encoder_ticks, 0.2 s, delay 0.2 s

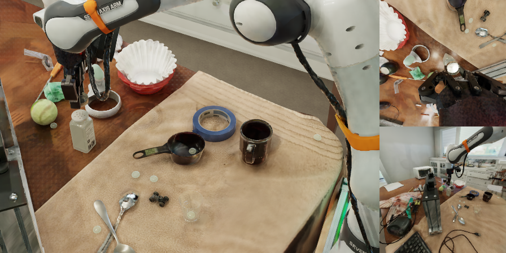R joints -10 33 3 -90 -1 123 -28, 690 -92 153, 0 3 -100, -34 94 2, 44. Camera 38 814 1084, 28 -67 -68, -92 -38 0
1931,2425,2079,1026,2041,3446,1733,44

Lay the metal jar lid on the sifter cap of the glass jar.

1947,2442,2066,1036,2026,3452,1764,3
